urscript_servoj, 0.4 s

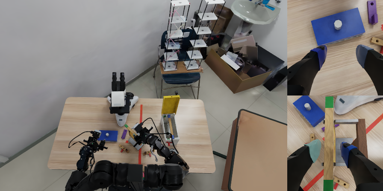R joints 21 23 -40 120 31 -4 -63, 277 27 237, 48 53 -70, 75 -66 0, 31. L joints 25 -48 -12 105 -45 -11 37, 256 274 146, 62 -18 -77, -28 -96 -1, 45. Camera -104 -26 1325, 52 1 -85, 3 -100 1
servoj([0.3620, 0.4072, -0.7015, 2.0907, 0.5373, -0.0782, -1.1030]) # right
rq_move(176) # right
servoj([0.4365, -0.8341, -0.2147, 1.8288, -0.7811, -0.1945, 0.6522]) # left
rq_move(141) # left

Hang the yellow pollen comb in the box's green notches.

servoj([0.3791, 0.3683, -0.7361, 2.0634, 0.4989, -0.1020, -1.1235]) # right
rq_move(174) # right
rq_move(143) # left
